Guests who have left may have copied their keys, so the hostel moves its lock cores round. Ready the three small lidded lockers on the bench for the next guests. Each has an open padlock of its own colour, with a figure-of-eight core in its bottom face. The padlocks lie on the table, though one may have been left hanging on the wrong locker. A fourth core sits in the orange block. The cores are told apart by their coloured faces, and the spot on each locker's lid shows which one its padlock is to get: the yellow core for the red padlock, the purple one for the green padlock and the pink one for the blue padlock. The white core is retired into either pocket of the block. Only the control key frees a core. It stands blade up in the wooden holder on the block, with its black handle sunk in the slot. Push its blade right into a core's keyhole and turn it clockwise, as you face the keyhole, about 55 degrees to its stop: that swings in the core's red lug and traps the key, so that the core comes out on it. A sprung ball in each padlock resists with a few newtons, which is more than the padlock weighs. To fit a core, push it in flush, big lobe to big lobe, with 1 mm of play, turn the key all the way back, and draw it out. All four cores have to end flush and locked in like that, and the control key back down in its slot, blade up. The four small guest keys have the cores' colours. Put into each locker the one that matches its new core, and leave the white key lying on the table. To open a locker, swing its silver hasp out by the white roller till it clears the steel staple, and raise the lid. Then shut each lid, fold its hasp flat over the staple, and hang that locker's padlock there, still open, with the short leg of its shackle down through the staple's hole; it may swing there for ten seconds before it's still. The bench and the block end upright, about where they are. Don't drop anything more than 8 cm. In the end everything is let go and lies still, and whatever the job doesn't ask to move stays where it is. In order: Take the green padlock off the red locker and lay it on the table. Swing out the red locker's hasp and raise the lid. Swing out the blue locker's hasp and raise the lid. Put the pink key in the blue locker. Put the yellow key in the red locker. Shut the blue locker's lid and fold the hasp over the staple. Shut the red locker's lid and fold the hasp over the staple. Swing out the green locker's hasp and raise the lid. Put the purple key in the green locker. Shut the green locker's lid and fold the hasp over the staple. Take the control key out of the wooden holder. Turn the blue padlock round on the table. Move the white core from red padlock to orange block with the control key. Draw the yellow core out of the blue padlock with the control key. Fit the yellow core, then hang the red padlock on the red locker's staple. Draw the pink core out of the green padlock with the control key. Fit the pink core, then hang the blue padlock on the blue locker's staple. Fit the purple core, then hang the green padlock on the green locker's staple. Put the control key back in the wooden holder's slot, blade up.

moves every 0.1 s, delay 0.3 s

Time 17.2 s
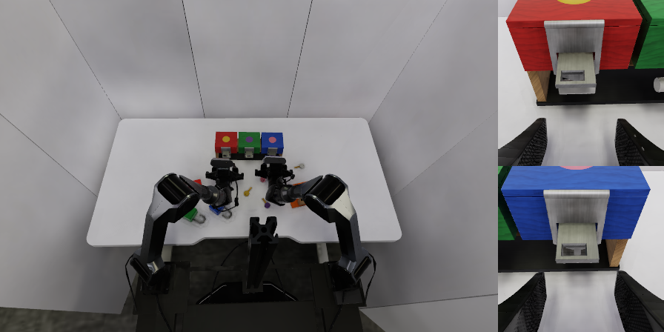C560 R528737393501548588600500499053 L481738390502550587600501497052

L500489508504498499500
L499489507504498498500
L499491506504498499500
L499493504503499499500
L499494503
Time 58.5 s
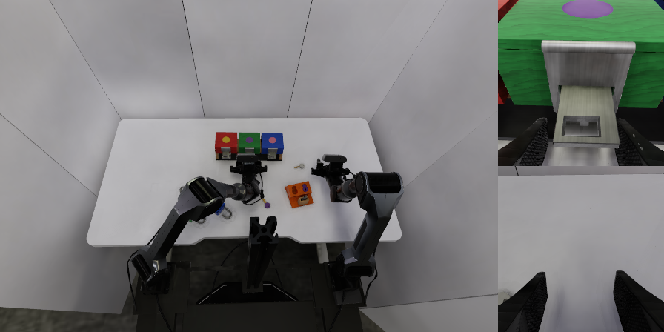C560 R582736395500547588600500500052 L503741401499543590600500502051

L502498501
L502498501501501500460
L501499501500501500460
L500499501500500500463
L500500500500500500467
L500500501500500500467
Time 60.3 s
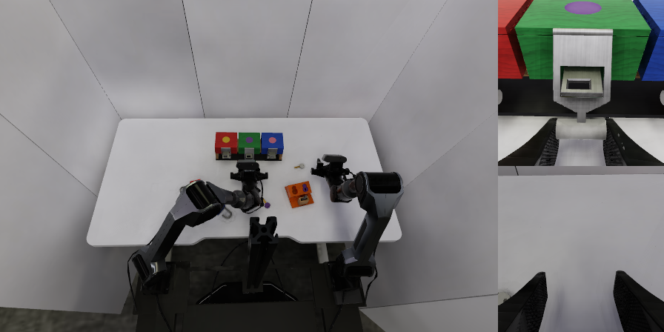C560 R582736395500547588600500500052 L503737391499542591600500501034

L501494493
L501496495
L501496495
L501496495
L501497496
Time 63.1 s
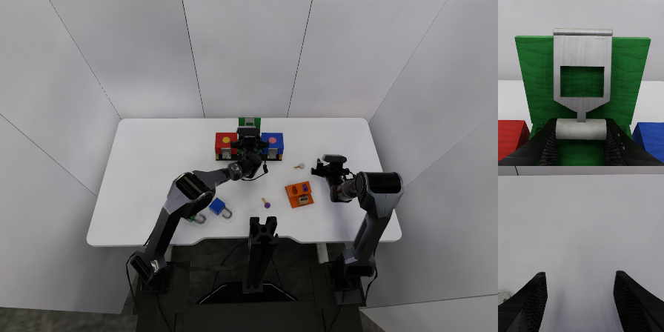C560 R582736395500547588600500500052 L503718415499542591600500501034

L499499506
L499498505
L500498504
L500498503
L499497502
L500497501
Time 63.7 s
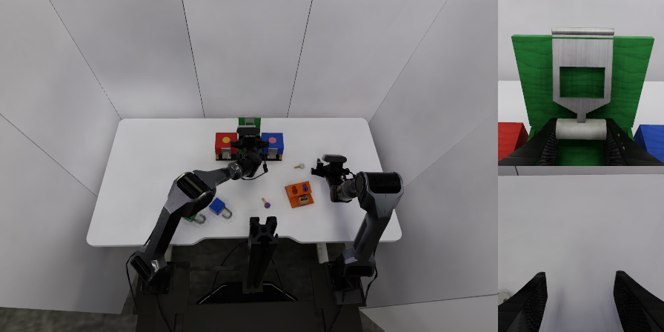C560 R582736395500547588600500500052 L503719416499542591600500501034

L499497501
L499497501
L499498501
L499498501
L500498501
L500498500
L500498500
hold
hold
L500498501
L500497501
L500497501
L500497501
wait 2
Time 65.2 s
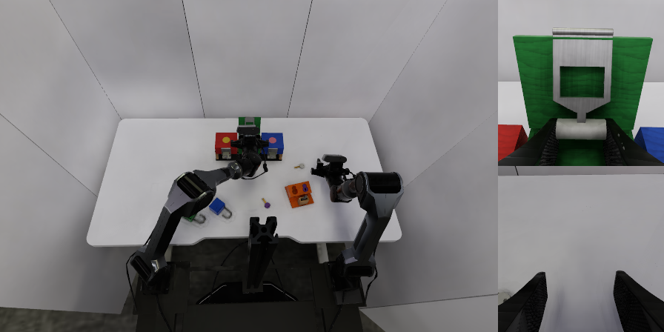C560 R582736395500547588600500500052 L503719417499542591600500501034

hold
hold
hold
hold
L501501500500500501519
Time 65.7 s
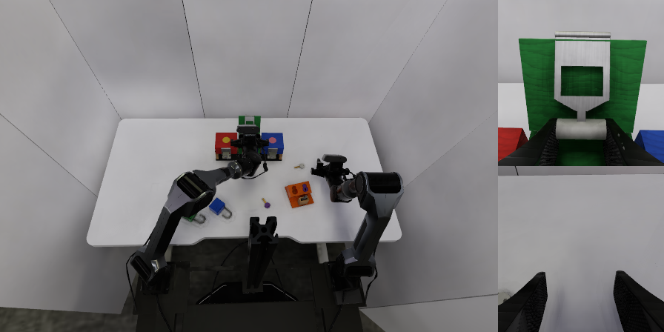C560 R582736395500547588600500500052 L503718417499542591600500501034

L501501500500500501519
L500501500500500501516
L497505499
L497508498
L497508498
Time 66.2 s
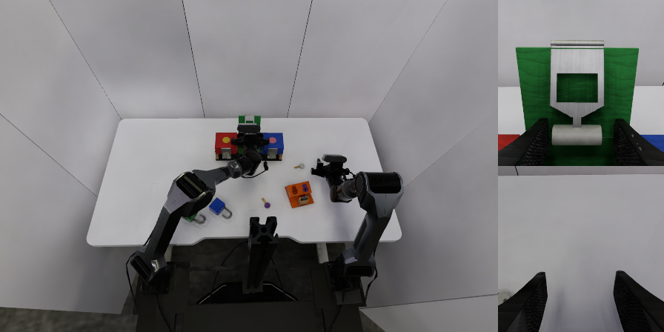C560 R582736395500547588600500500052 L504716417500541591600500500050

L497507498
L498502487
L500496476499500500500
L503486465501504498500
L507477460504508496500
L517478460503520487500
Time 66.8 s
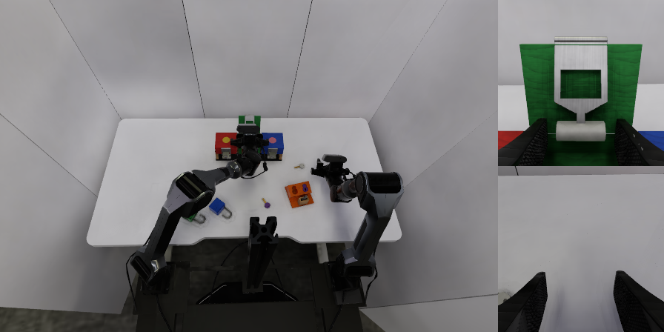C560 R582736395500547588600500500052 L503717416499542591600501500051

L527484463499530479500
L537492460491534475488
L541498457484533476488
L526507456476523484494
L511517455470514492500
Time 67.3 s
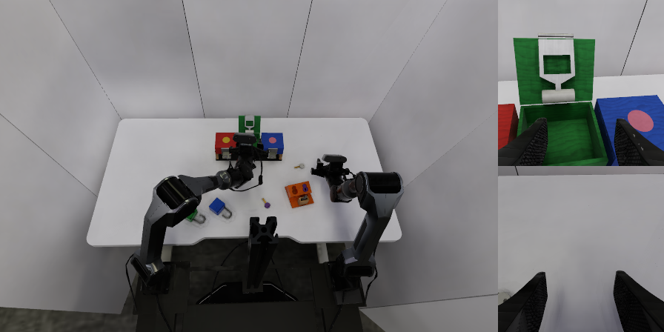C560 R582736395500547588600500500052 L509711400526539588597487478049

L504520453468509499500
L502521452468505502500
L507519445469505505500
L513517438470506506500
L507517443476500512500
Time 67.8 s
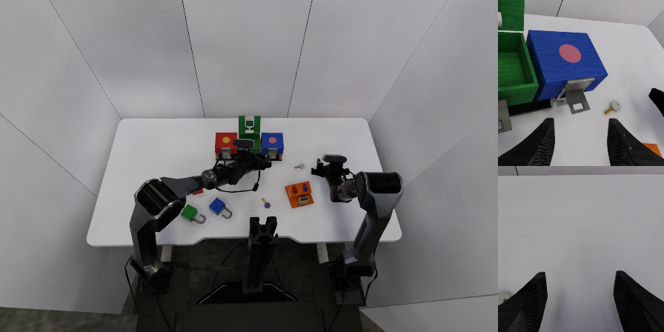C560 R582736395500547588600500500052 L517715383554558561584458465040

L499517451482496518500
L494520456494490526500
L494523456503489531500
L504525457516494528500
L512526460525501525500
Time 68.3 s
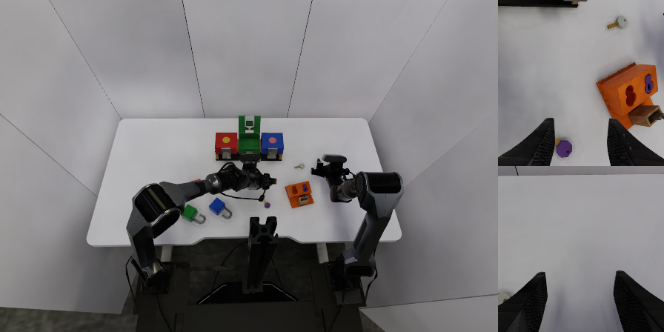C560 R582736395500547588600500500052 L518723360544583535590461479040

L511525480520503515500
L505525498511501508500
L498518507504498504500
L495510506502498503500
L497504503
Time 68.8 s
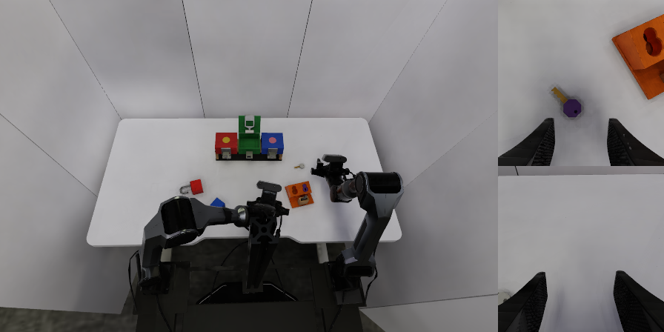C560 R582736395500547588600500500052 L523732345516584552597496476040

L498502501
L498502500
L497503500
L498502500
L498502500
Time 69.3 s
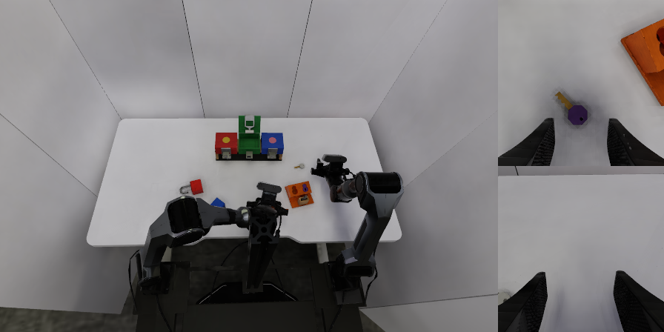C560 R582736395500547588600500500052 L522735347514583554597499477040

hold
hold
hold
L501509503
L501518506
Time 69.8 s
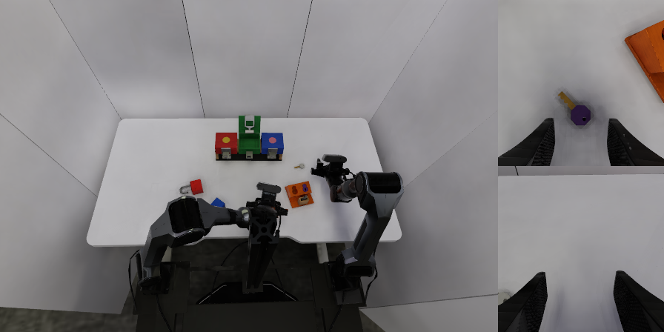C560 R582736395500547588600500500052 L521736347512583555598500478040

L502525510
L504529512
L504528512
L505525511
L506515507499501497500
L506505504499501497500
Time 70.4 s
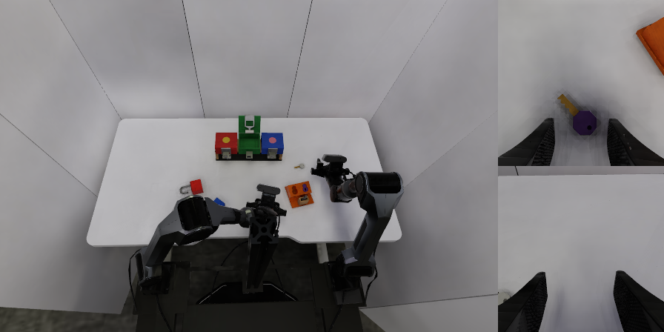C560 R582736395500547588600500500052 L521745350510583555598502479040

L506499503499501497500
L505498502
L504498502
L504498502
L504498502500500498460
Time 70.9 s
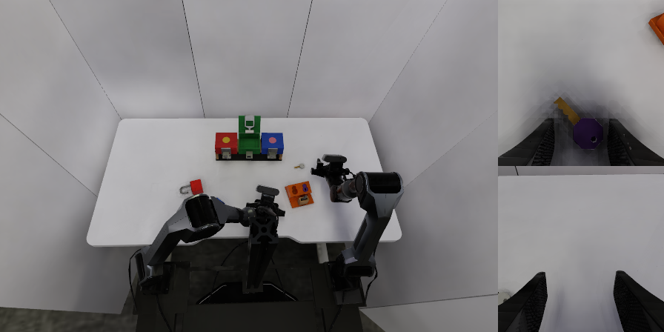C560 R582736395500547588600500500052 L521750351511583555598502478040

L503498501500500499460
L502498500500500499474
L500500500500500500479
L500500500500500500479
L499500500500500500479
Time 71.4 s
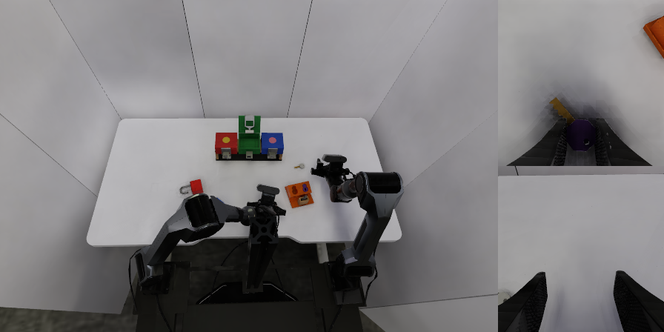C560 R582736395500547588600500500052 L522750352513583555598500478021

L500489499
L500478498
L495467512500496501490
L489461525501492502490
L481456545501488504490
L474454560501485505490
L472451566500486505490
L472449565500488503490
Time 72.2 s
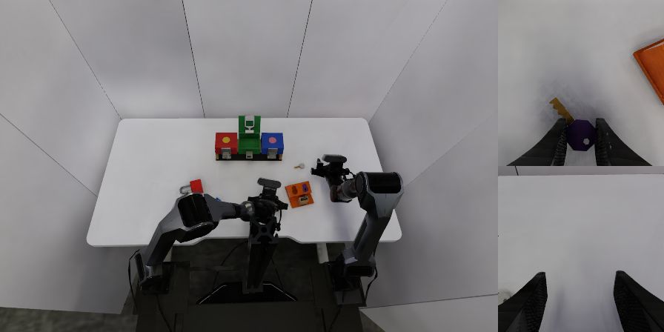C560 R582736395500547588600500500052 L523742354512583555598499479021

L472450564499491501490
L472454562498494500490
L472464558498497499490
L472474554
L481495538498501500490
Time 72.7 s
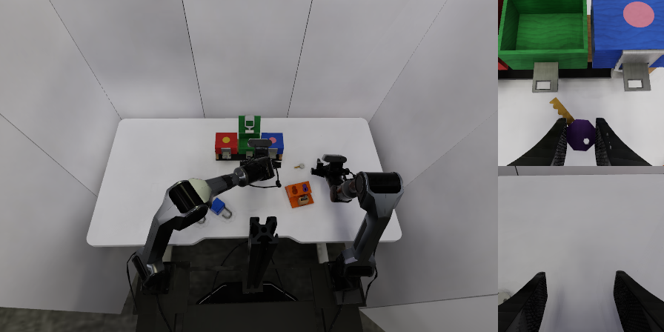C560 R582736395500547588600500500052 L512718386500581558600501499021

L492511524
L500515509
L505510502
L505503500
L504499500
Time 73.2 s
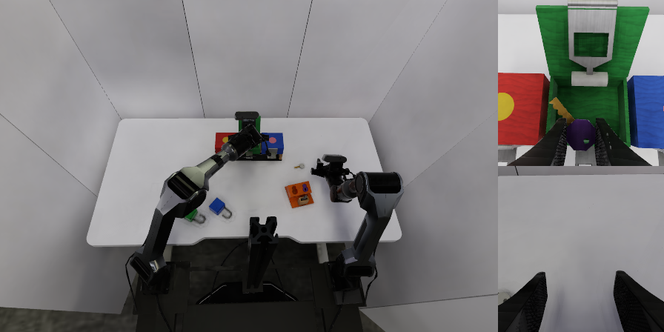C560 R582736395500547588600500500052 L502712404498582557600501502021

L504498500
L504499500
L503499500
L502499500
hold
